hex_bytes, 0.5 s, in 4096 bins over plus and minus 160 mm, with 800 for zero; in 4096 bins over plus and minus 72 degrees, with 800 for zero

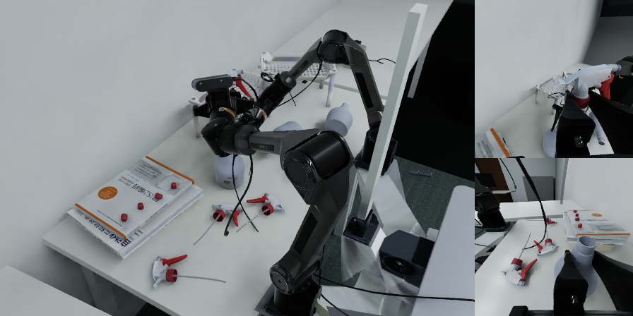R -21 711 948, -55 32 -77, -82 -2 58, 35. L -30 505 899, 0 9 100, 99 -13 1, 30. Camera 834, 0 62 79, 100 0 0

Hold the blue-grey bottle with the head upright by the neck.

7C97FC8087FF7FB804FFF6C77FEA017D680982FFFF
